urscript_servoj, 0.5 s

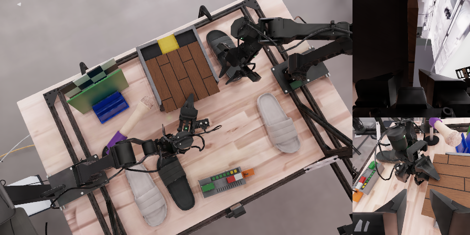R joints -29 69 63 -44 -38 -23, 58 -139 271, -29 75 -60, 96 22 -18, 29. L joints -9 131 58 74 -63 90, 79 -27 129, 80 -59 1, 0 1 100, 23. Camera -164 170 1386, 16 -9 -98, -45 -89 1
servoj([-0.5143, 1.1989, 1.1035, -0.7621, -0.6644, -0.3952]) # right
rq_move(162) # right
servoj([-0.1585, 2.2914, 1.0120, 1.2836, -1.0909, 1.5663]) # left
rq_move(180) # left

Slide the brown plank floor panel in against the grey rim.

servoj([0.0813, 1.3807, 1.2499, -0.8568, -0.2366, 0.0217]) # right
rq_move(236) # right
servoj([-0.2358, 2.0544, 1.1530, 0.2448, -1.0733, 0.8043]) # left
rq_move(107) # left
